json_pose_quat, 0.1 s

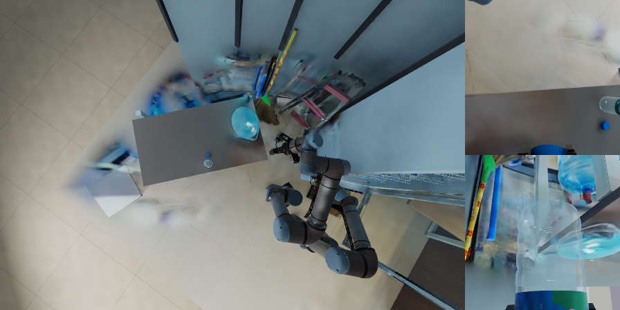R 198 408 228, 2 93 -36, -100 2 0, 53. L 6 581 375, -40 21 -89, -81 38 45, 29. Camera -272 614 1488, 6 9 -99, 82 -58 0
{"right": {"position": [0.198, 0.408, 0.228], "rotation": [0.405, -0.575, 0.590, 0.397], "gripper": 0.053}, "left": {"position": [0.006, 0.581, 0.375], "rotation": [0.119, 0.521, -0.821, -0.200], "gripper": 0.029}}

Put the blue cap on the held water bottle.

{"right": {"gripper": 0.013}, "left": {"position": [0.014, 0.572, 0.400], "rotation": [0.093, 0.554, -0.799, -0.214], "gripper": 0.000}}
